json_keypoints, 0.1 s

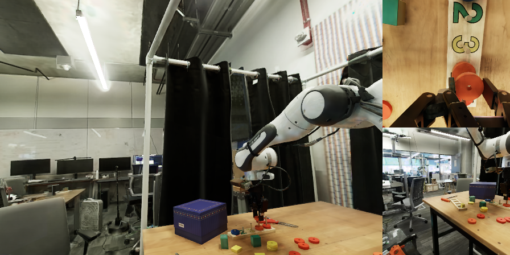R 676 -132 66, 0 1 -100, 99 -14 0, 36. Camera -44 499 369, 91 -40 14, -40 -92 -5
{"arm": {"points": [676.6, -132.5, 185.6, 648.3, -127.6, 65.7, 704.0, -135.5, 65.5]}}

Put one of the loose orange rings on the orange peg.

{"arm": {"points": [675.3, -132.5, 186.7, 664.7, -129.9, 66.8, 684.7, -132.7, 66.6]}}
